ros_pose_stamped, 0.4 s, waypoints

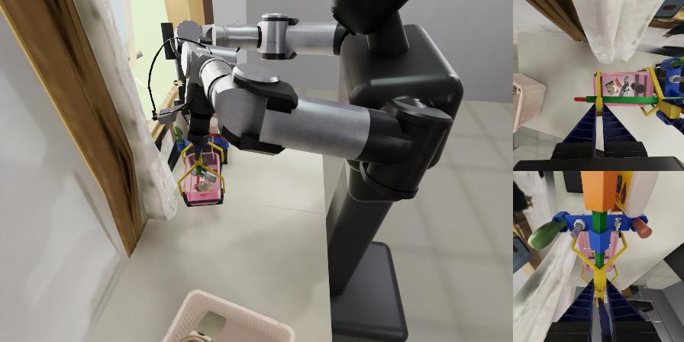R 481 -75 246, -9 37 -93, -97 -23 0, 22. L 457 37 250, 23 18 -96, 22 -97 -13, 12. Camera 215 637 828, 8 -70 -71, -99 -12 1
right_pose: {position: {x: 0.4810, y: -0.0754, z: 0.2460}, orientation: {x: -0.769, y: 0.610, z: 0.153, w: 0.119}}
right_gripper: {position: 0.0221}
left_pose: {position: {x: 0.4571, y: 0.0366, z: 0.2504}, orientation: {x: -0.984, y: -0.100, z: -0.124, w: 0.080}}
left_gripper: {position: 0.0119}

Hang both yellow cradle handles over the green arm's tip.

right_pose: {position: {x: 0.4871, y: -0.0733, z: 0.2452}, orientation: {x: -0.758, y: 0.623, z: 0.151, w: 0.122}}
right_gripper: {position: 0.0000}
left_pose: {position: {x: 0.4666, y: 0.0385, z: 0.2493}, orientation: {x: -0.985, y: -0.088, z: -0.125, w: 0.076}}
left_gripper: {position: 0.0000}
